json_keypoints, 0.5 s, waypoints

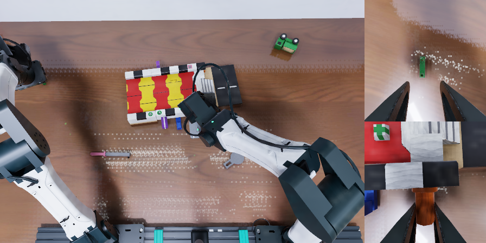R 338 -23 40, 46 1 -89, 9 -100 4, 21. L 492 531 65, 47 18 -87, 34 -94 -1, 41. Camera 54 30 794, 35 2 -93, 0 -100 -2
{"right": {"points": [283.2, -24.3, 146.4, 336.1, -2.7, 38.9, 339.8, -43.7, 40.4]}, "left": {"points": [435.8, 510.1, 169.5, 502.2, 502.6, 65.2, 481.1, 560.2, 65.6]}}

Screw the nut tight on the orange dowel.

{"right": {"points": [288.1, -66.3, 141.5, 332.7, -3.7, 47.3, 336.8, -40.0, 33.2]}, "left": {"points": [435.8, 510.0, 169.7, 502.3, 502.3, 65.4, 481.1, 560.2, 65.9]}}
